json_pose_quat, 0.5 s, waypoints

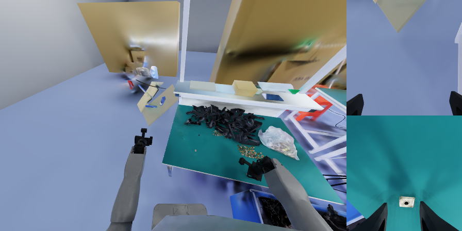R 333 -484 19, -1 0 -100, 74 -67 -1, 33. L 595 305 83, 78 11 -62, 1 -99 -17, 89. Base. Camera 157 60 817, 69 0 -72, 0 -100 0
{"right": {"position": [0.333, -0.484, 0.019], "rotation": [0.003, -0.914, -0.405, 0.003], "gripper": 0.033}, "left": {"position": [0.595, 0.305, 0.083], "rotation": [0.077, -0.899, 0.033, -0.429], "gripper": 0.089}, "base": [0.000, 0.000, 0.000]}

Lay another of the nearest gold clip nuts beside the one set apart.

{"right": {"position": [0.333, -0.494, 0.018], "rotation": [-0.004, -0.930, -0.367, 0.002], "gripper": 0.034}, "left": {"position": [0.596, 0.305, 0.083]}}
